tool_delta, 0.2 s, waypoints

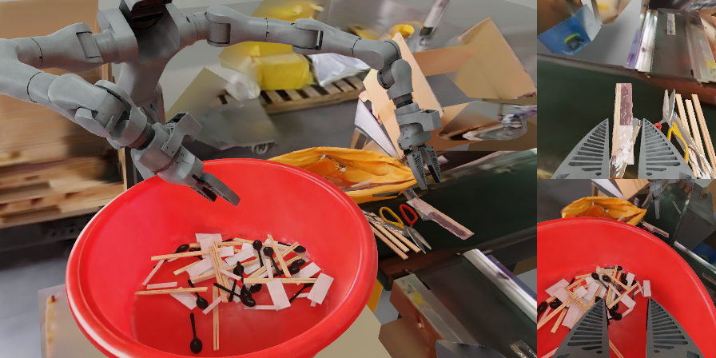R -103 607 811, 55 79 26, 73 -32 -60, 68. L 481 759 1097, 33 81 -48, -83 0 -56, 52. Camera 927, 0 56 83, 100 0 0

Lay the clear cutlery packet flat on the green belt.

done
